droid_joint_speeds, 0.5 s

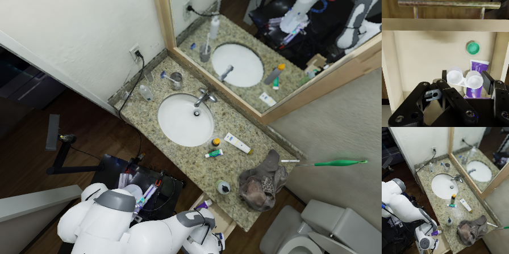R joints -40 19 -46 -139 27 149 -87, 486 6 -8, 0 0 -100, -93 37 0, 59. Camera 293 329 1001, -8 22 -97, 94 34 0

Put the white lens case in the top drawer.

[-0.38, 0.37, 0.35, 0.21, 0.37, 0.10, -0.34, 0.78]
